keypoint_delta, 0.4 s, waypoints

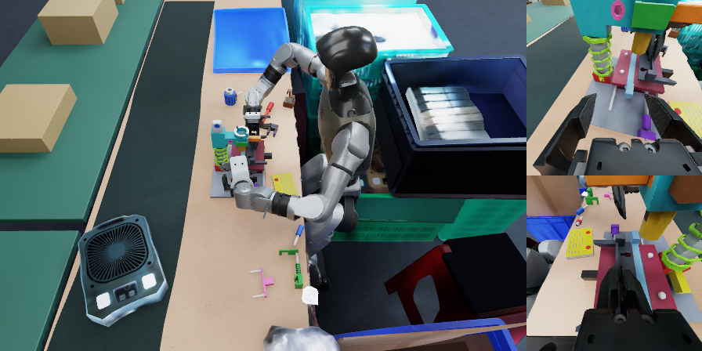R -27 876 805, 1 50 -87, -100 1 0, 4. L -77 861 681, -19 49 85, 98 0 22, 69. Camera 948, 0 79 61, 100 0 0

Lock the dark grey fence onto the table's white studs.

R482496496490500499499499500 L499500500505499502496499501
